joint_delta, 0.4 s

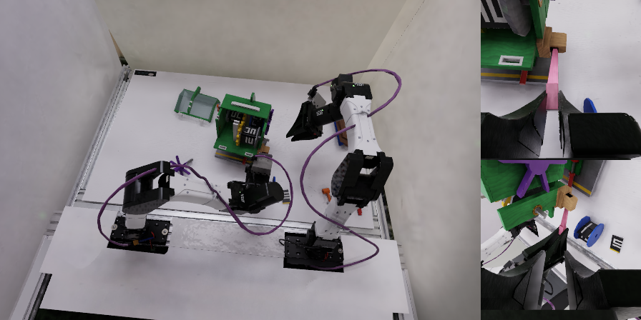R joints -2 105 102 -81 -45 3, 320 -188 224, 7 71 -70, 0 -71 -71, 27. L joints -79 110 69 0 -65 -40, 235 -95 117, 95 -12 -28, -12 -99 2, 14. Camera -161 -50 922, 47 3 -88, 10 -99 2

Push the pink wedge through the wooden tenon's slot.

R500500500500500500501 L510506501521505514486
